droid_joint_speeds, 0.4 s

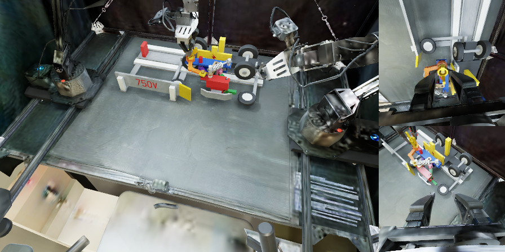R joints 23 -46 52 -45 70 80, 55 -243 210, 50 49 -71, 70 -71 1, 44. L joints 18 21 -16 2 84 -164, 146 23 172, 4 0 -100, 100 0 4, 27. Camera -563 -161 708, 57 15 -81, 25 -97 -1

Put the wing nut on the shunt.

[0.00, 0.00, 0.00, 0.00, 0.00, 0.00, 0.25, 0.01, 0.02, -0.01, 0.03, -0.02, 1.59, 0.74]
